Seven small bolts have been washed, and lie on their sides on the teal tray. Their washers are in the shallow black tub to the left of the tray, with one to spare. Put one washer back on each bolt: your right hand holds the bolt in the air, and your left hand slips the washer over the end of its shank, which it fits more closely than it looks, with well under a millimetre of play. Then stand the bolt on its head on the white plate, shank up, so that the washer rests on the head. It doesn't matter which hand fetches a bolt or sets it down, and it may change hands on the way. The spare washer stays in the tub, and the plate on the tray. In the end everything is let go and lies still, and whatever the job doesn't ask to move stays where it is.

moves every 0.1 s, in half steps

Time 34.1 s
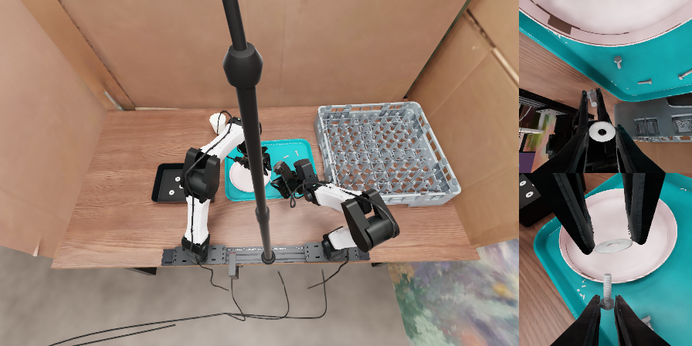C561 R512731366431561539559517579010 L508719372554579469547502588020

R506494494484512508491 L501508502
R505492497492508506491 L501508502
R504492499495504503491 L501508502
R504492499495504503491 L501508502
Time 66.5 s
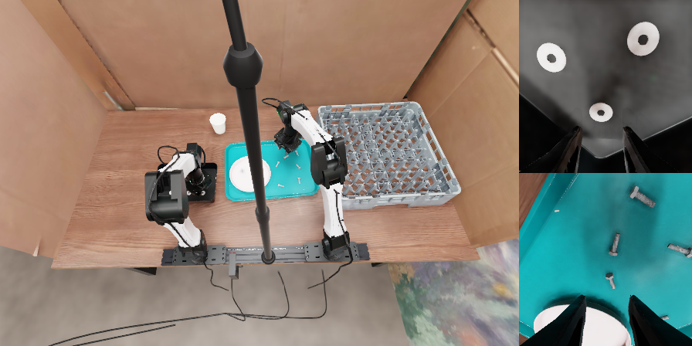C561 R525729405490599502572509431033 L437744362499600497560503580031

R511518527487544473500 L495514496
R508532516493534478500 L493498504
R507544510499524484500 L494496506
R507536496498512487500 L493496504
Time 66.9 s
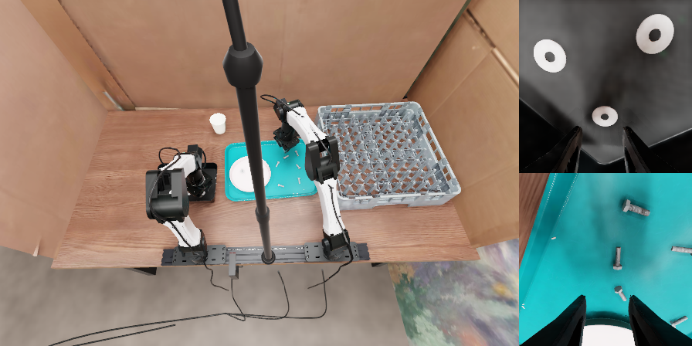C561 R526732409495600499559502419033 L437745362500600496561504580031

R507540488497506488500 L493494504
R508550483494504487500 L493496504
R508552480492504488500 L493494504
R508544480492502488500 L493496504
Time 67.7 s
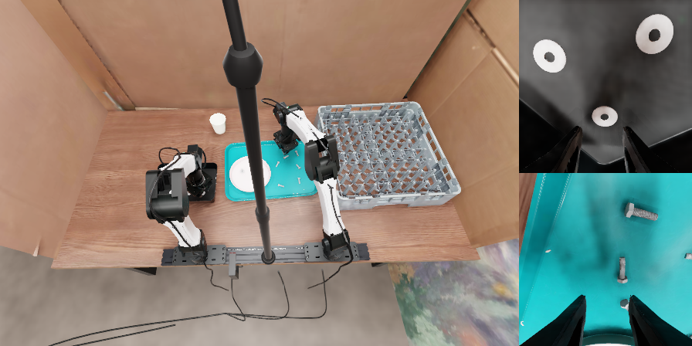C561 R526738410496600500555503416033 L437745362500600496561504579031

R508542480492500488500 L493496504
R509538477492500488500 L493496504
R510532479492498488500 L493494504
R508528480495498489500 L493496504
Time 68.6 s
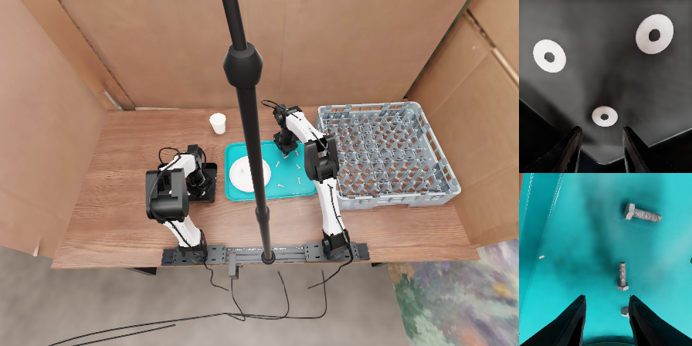C561 R526740410496600500554502416033 L437745362500600496561504579031

R507520481495496489500 L493494504
R507520481495496489500 L496496505
R507520481495496489500 L498496504
R507520481495496489500 L498496504
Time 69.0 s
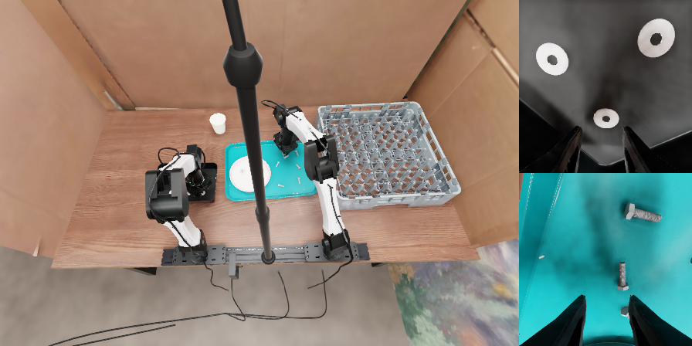C561 R526741409496600500554502416033 L436745362499600496560504580031

R507520481495496489500 L498496504
R506518484496498491500 L498496504
R506512491496498493500 L499496503
R505506497 L499496503
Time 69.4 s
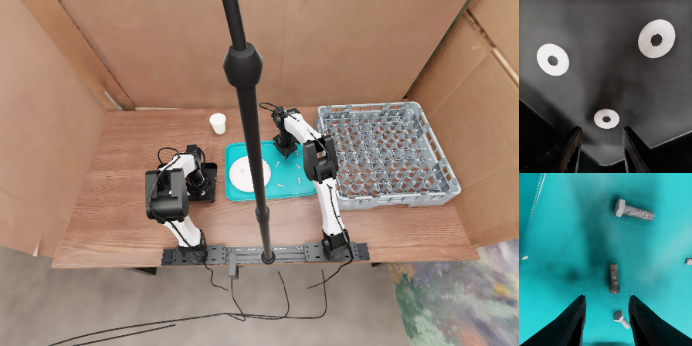C561 R526743408500600498555498416033 L436745362499600496560504580031

R504504499 L501496504
L501496504
L501496504
L499496503
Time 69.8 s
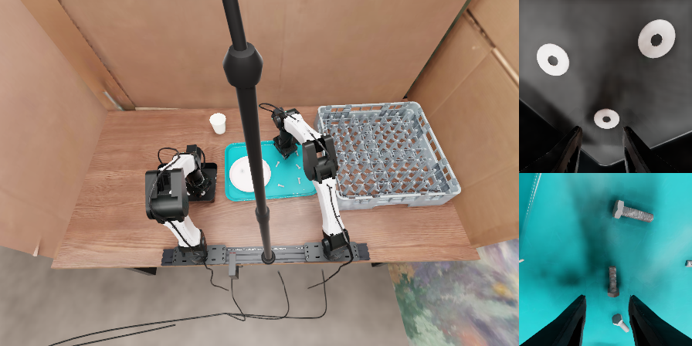C561 R526743407500600497555497416033 L436745362499600496560504580031

L501496504
R498496504 L499496503
R498496504 L499496503
R499496503 L499496503
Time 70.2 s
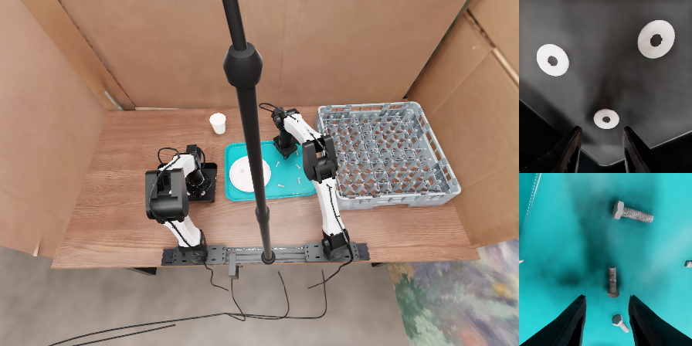C561 R526743407501600497555497416033 L436745362499600496560503580031

L499496503
L499496503
L499496503
R499500496503494501500 L498500504504500499500
R501504490503488501500 L497502507506500498500
R503506486500488500500
R501502487500490500500 L500502500503500498500
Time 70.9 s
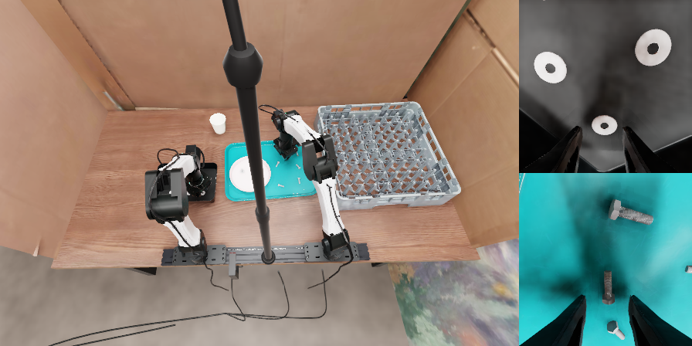C561 R527745406501600496557496418033 L436746363499600498560502580031

R498500494503494501500 L501504502506502498500
R498502494 L501504502506500498500
R500504493501496502491 L502502499
R498506494501496502491 L502504499
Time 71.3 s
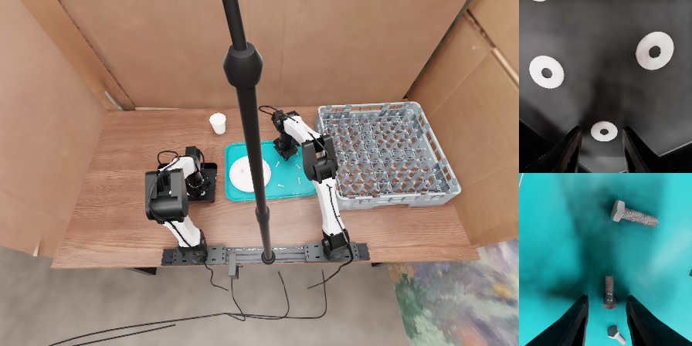C561 R527747407501600497558497418027 L435747363499600500560500580031

R497504492501496502495
R499502491
R499500491
R499498491
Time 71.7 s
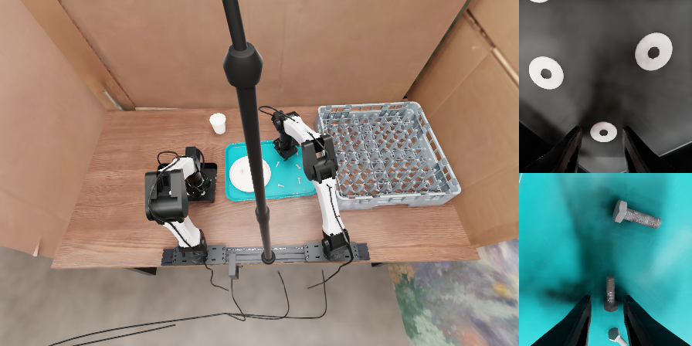C561 R527747407501600497558497418025 L435747363499600501560499580031

R499498491
R499498491
R499498491
R499498491
R499498491
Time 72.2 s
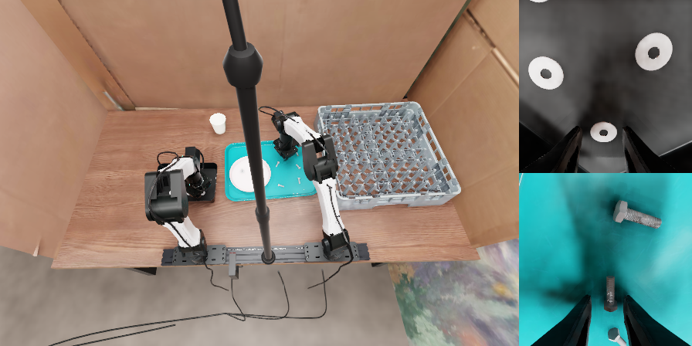C561 R527747407501600498558498419025 L435747363499600502560499580031

R499500491
R500500493
R500500493
R498498494
R498498494
R498500494
R498500494
R498500494
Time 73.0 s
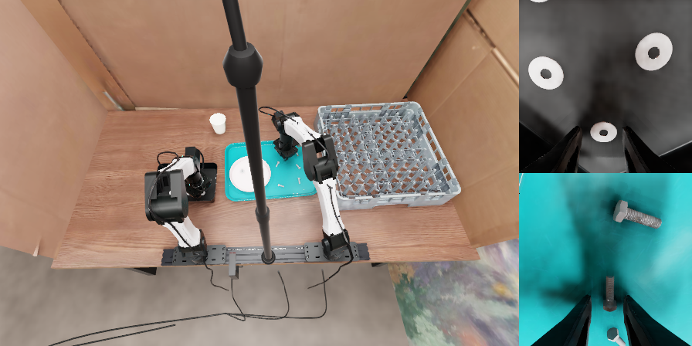C561 R527747407501600498559498419025 L435747363499600502560499580031

R499500496498500501475 L500502500
R499500498498500501475 L500504500
R497500502500500500491 L500504500499500498480
R497498502500500500491 L500504500499500498480
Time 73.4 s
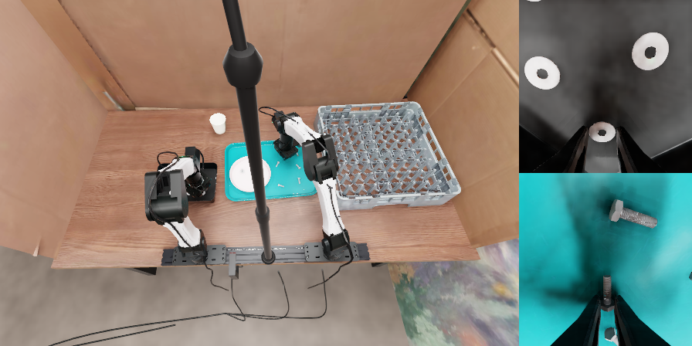C561 R527747406501600497559497419010 L436747363500600502560498580021

R497498502500500500491 L499504498497500499490
R495498503 L499504498497502499491
R496498505 L499502498498502501491
R496498505 L499502498498502501491
R494490506 L499494498
R494482506 L499486498
R494480506 L499484498
R493478512 L499482503
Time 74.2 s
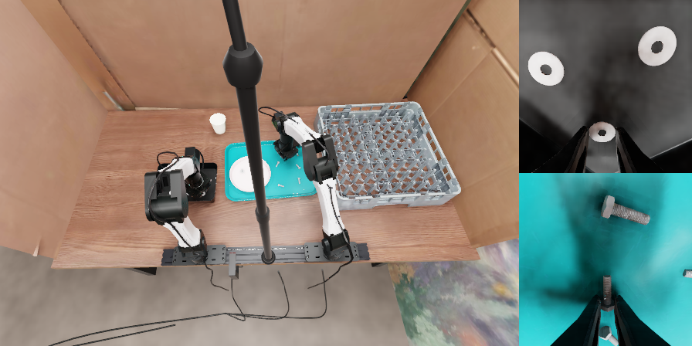C561 R527747405502600496559495419010 L436747362501600500560499580020

R493476514505500504491 L498480508
R492476517507500503491 L498478511
R492460517507500503491 L497458514
R492444517507500503491 L497438517
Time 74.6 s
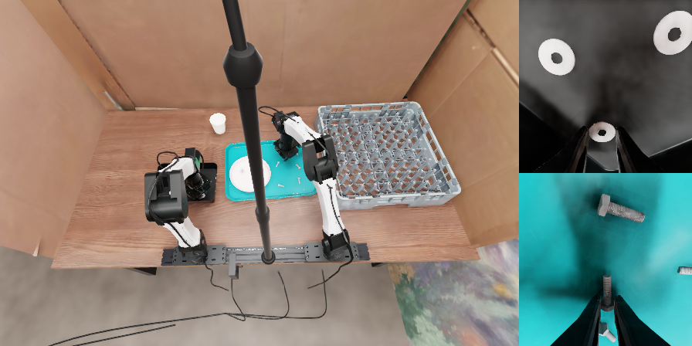C561 R528745404502600494559494419010 L436746359501600496560502580020

R492448520508452504491 L500414529510500501490
R490460521509406506491 L505402540512500499490
R492470517506370506491 L524400539511498495490
R492470517506354506491 L539404536508496490490
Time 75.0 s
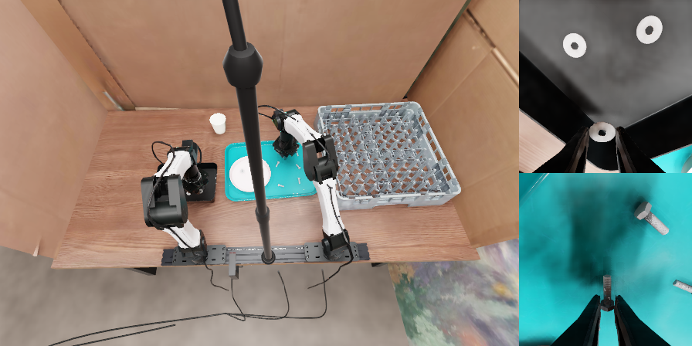C561 R528744404502600495587495451010 L437734360502600494560504580020

R492470517506388506491 L537426533509496492490
R487464502514420514491 L555438535505494487490
R483460485520444523491 L572444529500494483490
R484456477517462522491 L568454529500494483490
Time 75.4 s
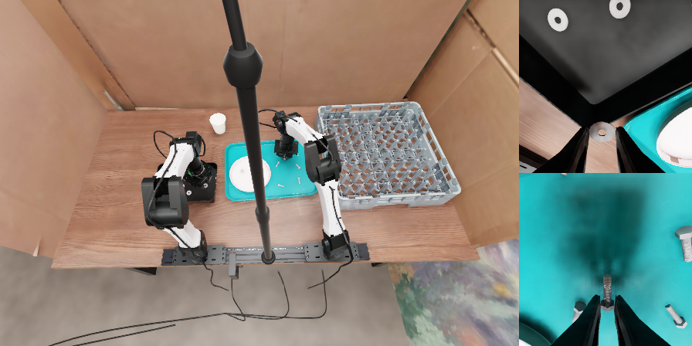C561 R528743402499600499600501491010 L444726363508599493560500580020

R479448473517466525491 L574466527497492481490
R475452471522468529491 L584474521490490478490
R478462471515474526491 L575476522492492481490
R477460465515472526491 L581474523491490480490
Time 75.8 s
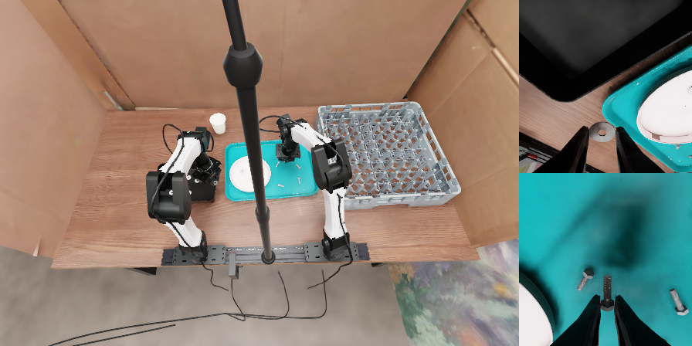C561 R526740397488599507599511506010 L454723364518598488557500582020

R472460466522470529491 L587472521489490476490
R477464470517476525491 L577476521491492480490
R472460466520474525490 L580474519490490478490
R468464464525470529491 L589472517487490477490
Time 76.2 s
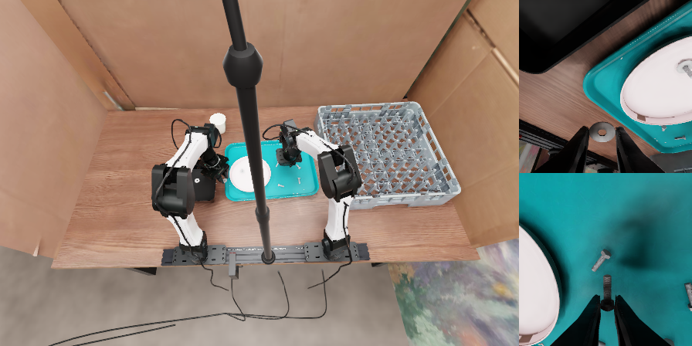C561 R524738391477596515596520520010 L465721366527595482555500584020

R475468466518476524490 L576474516491492480490
R470466462520472525490 L582476515488492479490
R467466462526470528490 L588472516485492478490
R471470464518476524491 L575476515489494481490
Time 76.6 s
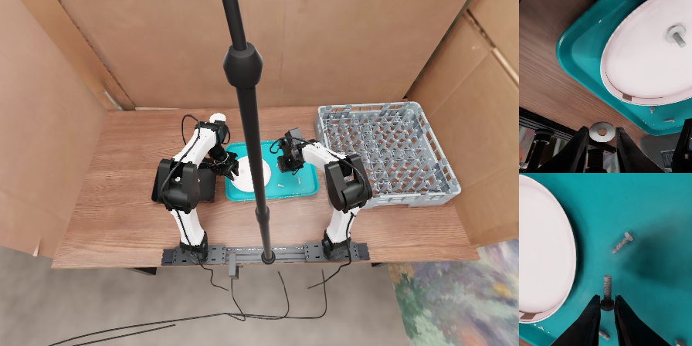C561 R522737385465591522590526534010 L476720367536590477552500585020

R469468461520474523491 L578476512488492479490
R466470460527470525490 L587472514484492477490
R466470446532466526490 L602472516483492475490
R465468441536466529490 L607476512482492476490
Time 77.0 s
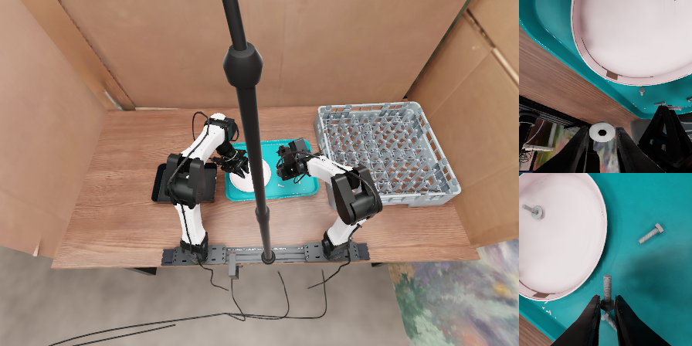C561 R519735378453583530582528550010 L487718369545585472550501586020

R464468440535466527491 L600482510485492481490
R468472442531468525490 L592488511490494485490
R472474459522474519490 L572490510493494490490
R474476462521478517490 L560492510496496493490
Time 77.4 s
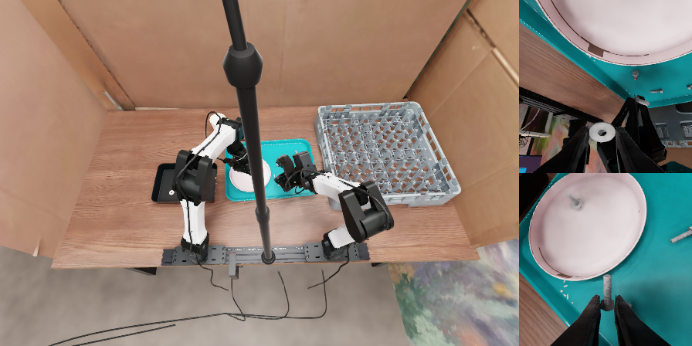C561 R516734370441572536572526565010 L498718369550580469549504587020

R475474466524480518491 L551494511497496495490
R477476465521480517490 L551496511
R480480470517482515490 L546496510
R482482481512488511491 L537492509
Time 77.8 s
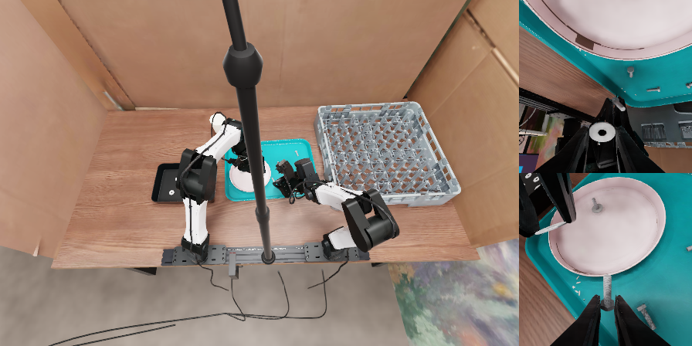C561 R514733366435564539565522572010 L502720369551580468548504588020

R485482488506490508490 L534492508
R488480496503494508490 L534494508
R487480499503494508491 L537494509
R488480501503494508490 L539494508
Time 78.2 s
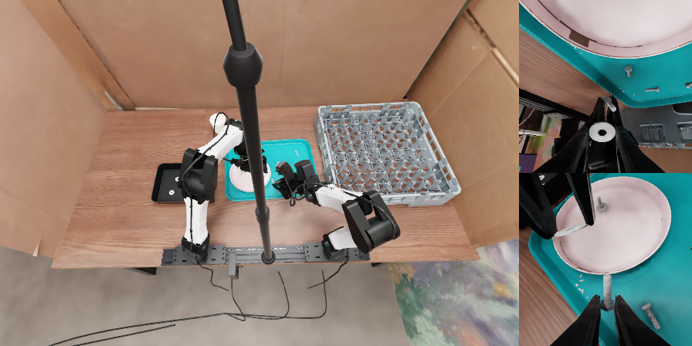C561 R514733365434564539564522573010 L504720370551580468548504588020

R488480501503494508490 L537494509
R490480499502496506491 L532492508
R490480499502496506491 L528490505
R489480502503496508491 L524490508
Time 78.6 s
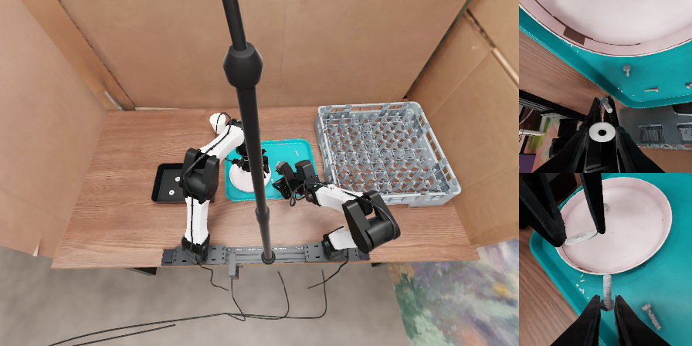C561 R514733365434564539564522574010 L506721370551580468547505588020

R489480502502496506491 L524488508
R490482499502496506491 L523488506
R488480501502496506491 L523490506
R490482499502496506491 L523490506
R489480502502496506491 L523490506
R491482501502496506491 L523490506
R489480502502496506491 L523490506
R491482501502496506491 L523490506
R491480501502496506491 L518492502
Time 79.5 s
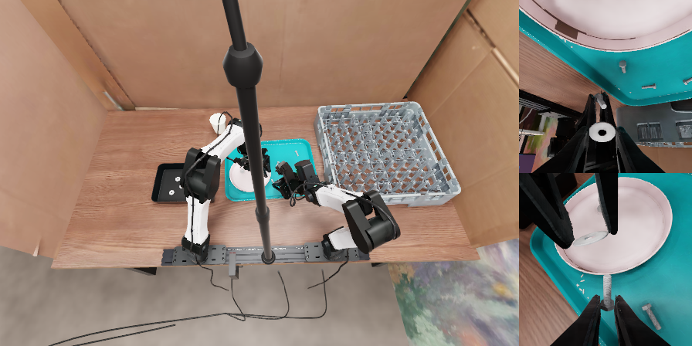C561 R514733365433564539564522574010 L508720371552580469548504588020

R491482501502496506491 L510494501
R489480502502496506491 L506496501
R491480501502496506491 L504498502
R489480502502496506491
R489480502502496506491
R489480502502496506491
R489480502502496506491
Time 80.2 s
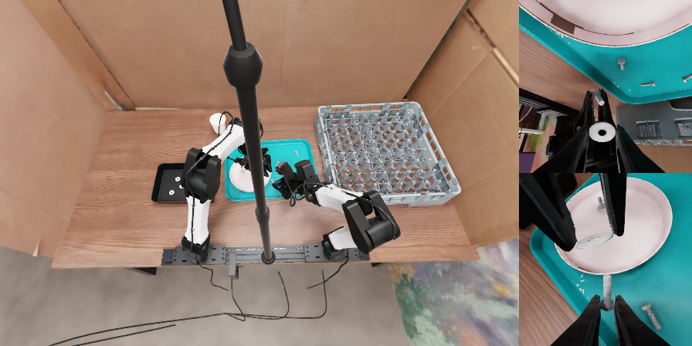C561 R514733365433564539564522574010 L509720371552579468547504588020

R489480502502496506491
R489480502504496507491
R491482504503498505491
R493486504
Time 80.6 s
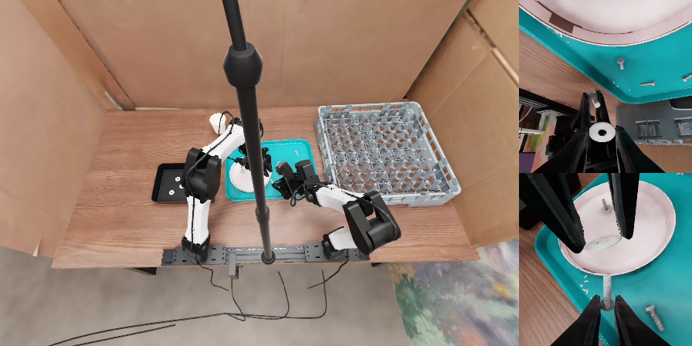C561 R513732364432563538563523574010 L509720371552579469548504588020

R494488506
R494488506
R491484508497506509491 L496502501502500503490
R487482509490512517491 L492506503503500505490
R485476510486516522491 L492506503503500505490
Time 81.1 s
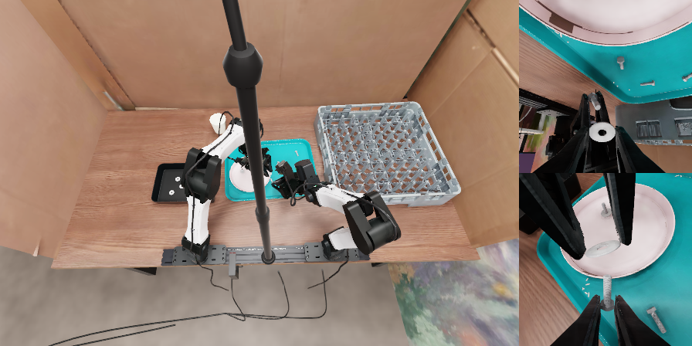C561 R513731365431561539564526572010 L509720371552579469548503588020

R485476510484516523491 L492506503503500505490
R486478507486514522491 L492506503503500505490
R488478508482516524491 L492506503503500505490
R489480505478518525491 L491504501
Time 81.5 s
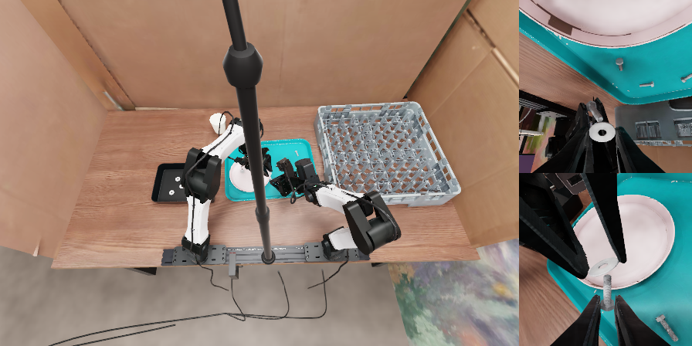C561 R511728366428557540566537566010 L509720371552580469548503588020

R491486504472520523491 L493504500
R492488503470522523491 L493504500
R495490503478518517491 L493502500
R495490503486512512491 L493504500
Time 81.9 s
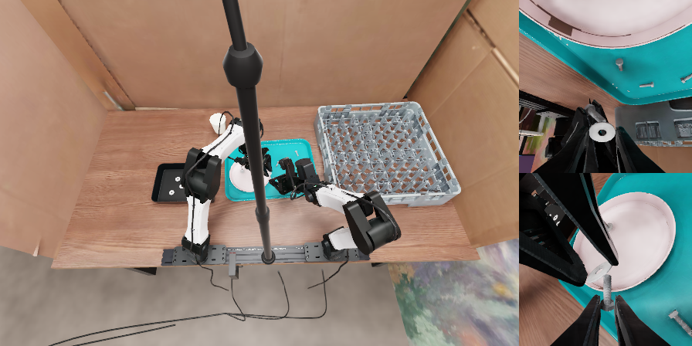C561 R510727366427556540568550554010 L509720371552580469548503588020

R495492503494506509491 L493504500
R496492505497504507491 L493502500
R497494502 L493504500
R498496501 L493504500
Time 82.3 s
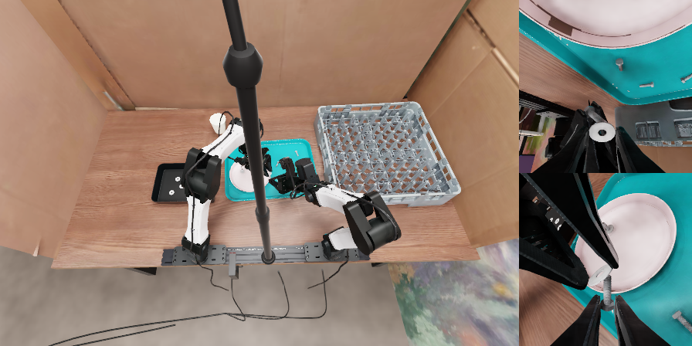C561 R510726366427555540567552552010 L509720371552580469548503588020

R498496501 L493504500
R498496501 L493502500
R498496501 L493502500
L494502499
L496502501
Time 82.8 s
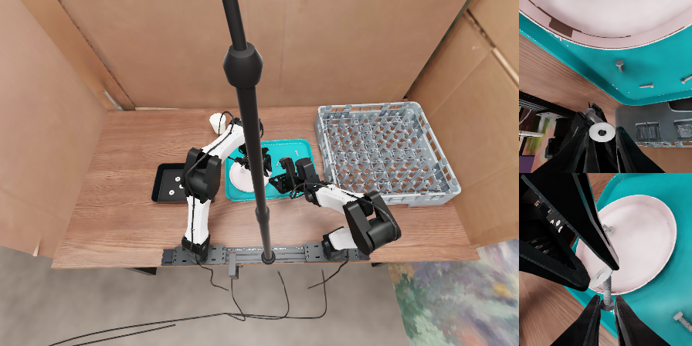C561 R510726366426554540567553552010 L508720371551580469548503588020

L494502499
L496502501
L494502499
L494502499
R500502500510492493491 L494502499
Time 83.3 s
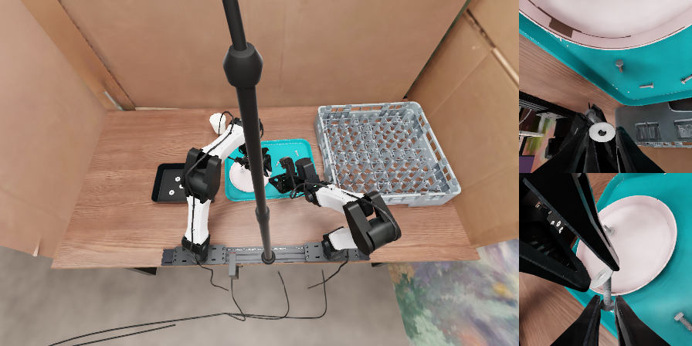C561 R509726366426554540567553552010 L508720371551580469548503588020

R500500500521486488491 L494502499
R500500500530480484491 L494502499
R500500500534476482491 L496502498
R500502500535476481491
